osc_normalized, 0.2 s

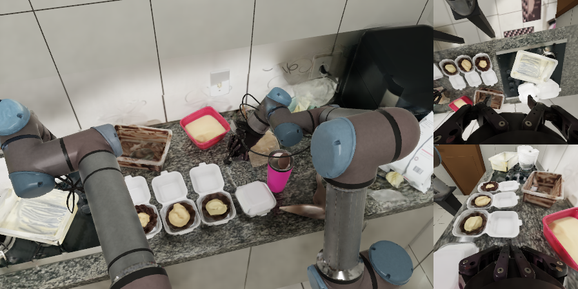R 511 -2 76, -9 56 -82, 100 8 -6, 0. L 419 492 349, 33 -6 -94, 17 98 0, 88. Camera -294 231 1214, 61 -15 -78, -23 -97 0

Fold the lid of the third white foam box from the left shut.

[0.008, 0.037, -0.138, 0.000, 0.000, 0.000, 1.00, 0.000, 0.000, 0.000, 0.000, 0.000, 0.000, -0.99]
